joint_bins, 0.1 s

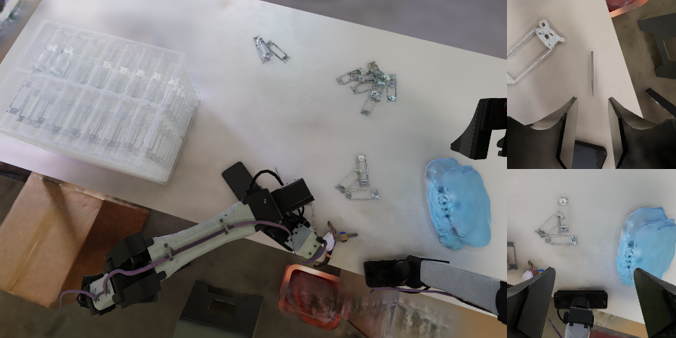R joints -10 85 111 -87 -5 -9, 275 -440 328, 50 -1 -86, 0 -100 1, 87. L joints -67 131 109 -53 30 59, 137 -72 59, -37 -40 -84, -76 65 2, 33. Camera 126 12 788, 25 -1 -97, -6 -100 0

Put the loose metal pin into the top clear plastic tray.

128 128 128 128 128 128 255 127 130 124 134 128 127 93
